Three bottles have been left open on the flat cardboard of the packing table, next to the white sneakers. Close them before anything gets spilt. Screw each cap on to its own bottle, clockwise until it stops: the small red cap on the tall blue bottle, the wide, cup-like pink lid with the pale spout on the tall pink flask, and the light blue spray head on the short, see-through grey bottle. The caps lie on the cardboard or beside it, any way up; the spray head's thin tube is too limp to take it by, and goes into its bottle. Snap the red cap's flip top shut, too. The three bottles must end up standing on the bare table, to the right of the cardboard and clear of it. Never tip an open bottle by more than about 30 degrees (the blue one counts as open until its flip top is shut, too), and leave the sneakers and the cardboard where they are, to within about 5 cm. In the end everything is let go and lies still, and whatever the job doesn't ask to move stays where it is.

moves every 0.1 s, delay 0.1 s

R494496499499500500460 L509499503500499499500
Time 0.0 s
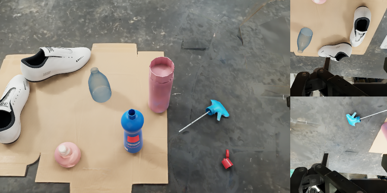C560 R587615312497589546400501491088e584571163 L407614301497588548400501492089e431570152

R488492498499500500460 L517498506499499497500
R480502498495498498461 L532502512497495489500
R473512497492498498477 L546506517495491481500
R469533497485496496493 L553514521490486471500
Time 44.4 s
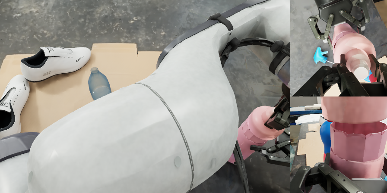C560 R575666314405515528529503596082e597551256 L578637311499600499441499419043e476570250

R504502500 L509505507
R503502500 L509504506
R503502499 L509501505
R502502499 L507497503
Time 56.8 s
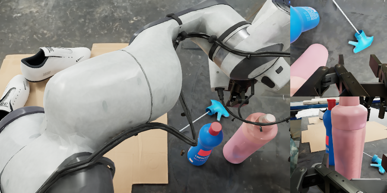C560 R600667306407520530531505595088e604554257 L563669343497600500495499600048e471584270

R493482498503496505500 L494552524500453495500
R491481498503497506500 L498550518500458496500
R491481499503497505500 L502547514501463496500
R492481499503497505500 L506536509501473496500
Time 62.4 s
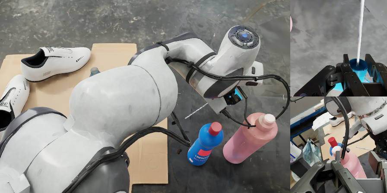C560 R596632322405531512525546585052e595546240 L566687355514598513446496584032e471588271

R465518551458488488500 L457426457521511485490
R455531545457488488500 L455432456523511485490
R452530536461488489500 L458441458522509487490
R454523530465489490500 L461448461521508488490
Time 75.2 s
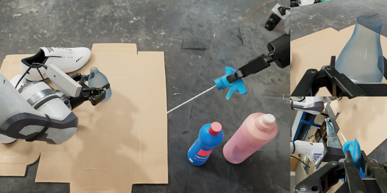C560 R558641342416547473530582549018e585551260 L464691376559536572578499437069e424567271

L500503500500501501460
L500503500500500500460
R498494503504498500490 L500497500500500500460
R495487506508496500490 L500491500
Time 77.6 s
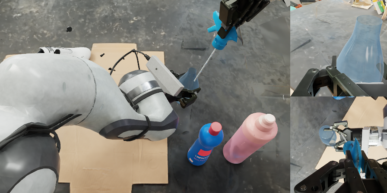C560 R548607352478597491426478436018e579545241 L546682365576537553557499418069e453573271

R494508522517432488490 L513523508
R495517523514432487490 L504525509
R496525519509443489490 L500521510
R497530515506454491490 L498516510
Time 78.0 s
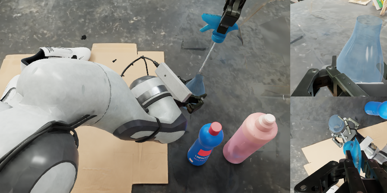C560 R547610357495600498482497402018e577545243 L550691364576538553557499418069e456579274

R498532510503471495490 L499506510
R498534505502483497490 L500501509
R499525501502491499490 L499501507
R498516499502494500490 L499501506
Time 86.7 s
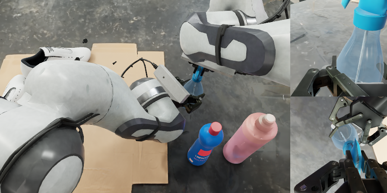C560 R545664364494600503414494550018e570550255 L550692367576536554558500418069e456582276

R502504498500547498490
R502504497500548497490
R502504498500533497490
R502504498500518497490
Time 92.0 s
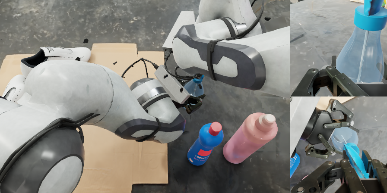C560 R545665363502600506544493590028e568549253 L550693366577536553557500418070e456582276

R504504499497502499490 L499500502
R504504499497502499530 L499500502
R504504499497502499530 L499500502
R504504499497501499530 L499500502
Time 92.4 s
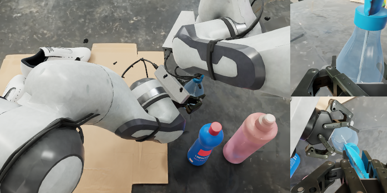C560 R545665363503600506546493588036e567550254 L550693366576536553558499418070e456582276

R503502500498499499522
R500490503499497500509 L500500500502501502519
R497479504501496501500 L501500500502501502519
R497464504501496502500 L498500497502501502519
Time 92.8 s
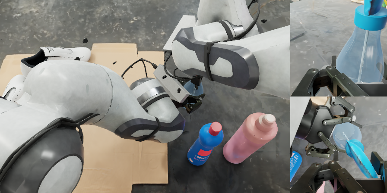C560 R546668362505600503548495588058e566550255 L550693367576536554558498419072e456582276

R498453503501496502500 L497499494502501501514
R498446500501496501500 L496490493504502500500
R499442499502496501500 L495483493504502499500
R500454498502496501500 L487473489505502499500
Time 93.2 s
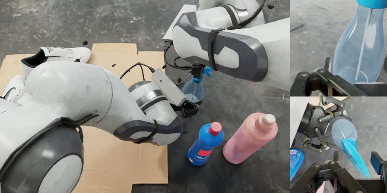C560 R546657364504600502548496588058e568549253 L546698364575540553559497419088e455581276

R500467498502496500500 L480465483506502498500
R501480498502497500500 L468456474507502498500
R501487498501497499500 L459449466507503498500
R500490499501497499500 L463450467507503498500
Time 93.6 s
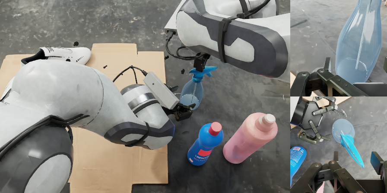C560 R546652364503600503548496588058e570548250 L537696360574540553560496420088e452576273

R500489499502497499500 L470453470507503499500
R500489500502497499500 L485461478507504499500
R500489500502497499500 L498468485507505498500
R499490500502497500500 L507473491507505498500
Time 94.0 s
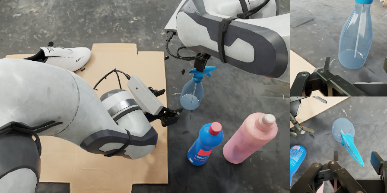C560 R546651364503600503547496588058e570548250 L528690354573541554561496421088e447568268

R499491499 L509476495506505498500
R500494498 L510477497506504498500
R500498497 L510476498506504498500
R500501497 L508479498506504499500
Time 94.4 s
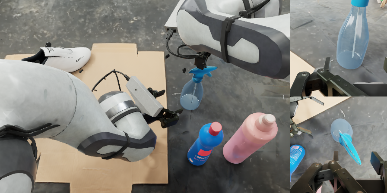C560 R546648364503600505546494589058e571547249 L529688353574539554560497420088e447566267

R500503498 L504485498505503500500
R500504498 L500491498503503500500
R500503499 L499498498
L499502499
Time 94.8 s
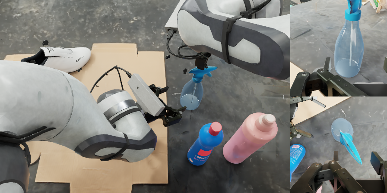C560 R546649363503600504546495589058e571547249 L530683352576536554558500418088e446564265

L500503500
L501503501
L502502501
L502502502
L502502502
L501502502
L501502502
L501502502
L501502502
L501502502
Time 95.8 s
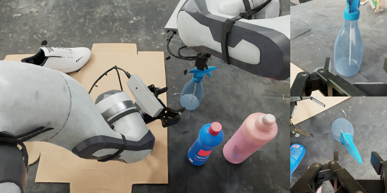C560 R546649363503600504545495589058e571547249 L530683351577536553557500418088e446564265

L501502502
L501502502
L501502502
L501502502
L501502501
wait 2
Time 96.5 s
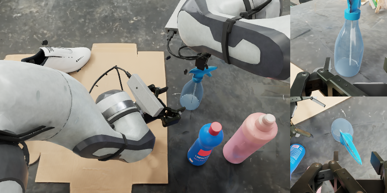C560 R546649363503600504545495589058e571547249 L530684352577536553557500418088e446564265

hold
hold
hold
hold
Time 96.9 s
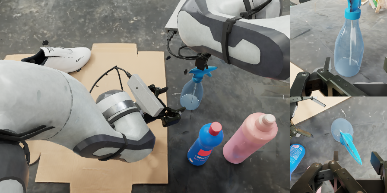C560 R546649363503600504545495589058e571547249 L530684352577536553557500418088e446565265

done
